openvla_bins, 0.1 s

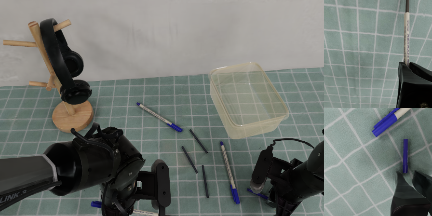R 254 207 618, -11 53 84, 50 -70 51, 20. L -84 201 542, -10 61 79, 3 79 -61, 8. Camera 641, -4 -60 -80

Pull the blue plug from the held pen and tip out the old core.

125 124 123 131 126 131 62 122 127 126 128 128 129 0
